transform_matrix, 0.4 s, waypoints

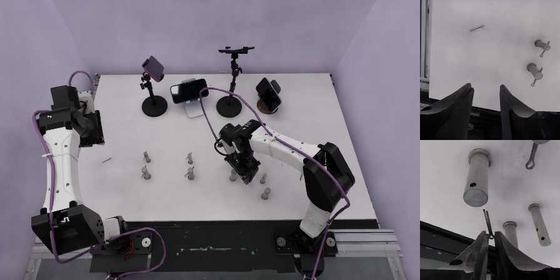R 200 -116 72, 0 -1 -100, 59 -81 1, 6. L 266 372 222, 49 10 -87, 21 -98 0, 30. Camera -183 13 960, 52 0 -85, 0 -100 0
right matrix: 0.808 0.589 0.004 0.200 0.589 -0.808 -0.005 -0.116 0.000 0.007 -1.000 0.072; gripper: 0.006
left matrix: 0.849 0.207 0.486 0.266 0.178 -0.978 0.104 0.372 0.497 -0.002 -0.868 0.222; gripper: 0.030

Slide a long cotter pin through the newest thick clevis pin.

right matrix: 0.785 0.619 0.001 0.199 0.619 -0.785 -0.010 -0.114 -0.005 0.008 -1.000 0.071; gripper: 0.000
left matrix: 0.848 0.206 0.487 0.266 0.178 -0.978 0.104 0.372 0.498 -0.001 -0.867 0.222
